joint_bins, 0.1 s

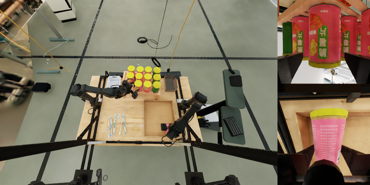R joints 53 97 61 -54 0 -36, -227 -288 54, 0 0 -100, 2 100 0, 68. L joints 1 85 60 -1 -37 -16, 107 33 262, 61 -72 -34, 76 65 0, 79. Camera -287 -8 1014, 40 2 -91, 1 -100 -1

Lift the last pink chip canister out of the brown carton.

126 122 126 130 128 131 184 126 127 130 124 126 127 255
